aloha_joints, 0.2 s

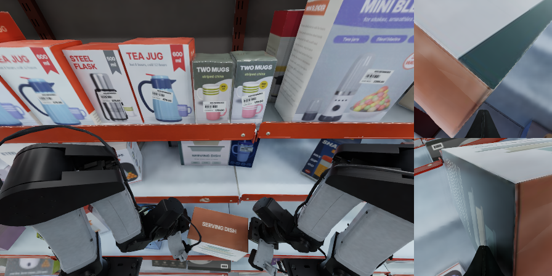R joints 49 99 5 30 -4 -115, 129 -140 248, 23 39 -89, 20 88 44, 0. L joints -57 104 9 45 -8 110, 167 90 272, 45 -46 -76, -12 81 -57, 0. Camera -76 12 883, 77 1 -64, 1 -100 -1
[-1.002, 1.810, 0.157, 0.777, -0.132, 1.918, 0.00, 0.862, 1.721, 0.092, 0.525, -0.078, -2.003, 0.00]

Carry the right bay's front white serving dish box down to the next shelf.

[-1.020, 1.809, 0.192, 0.799, -0.044, 1.919, 0.00, 0.863, 1.698, 0.126, 0.553, -0.119, -2.001, 0.00]
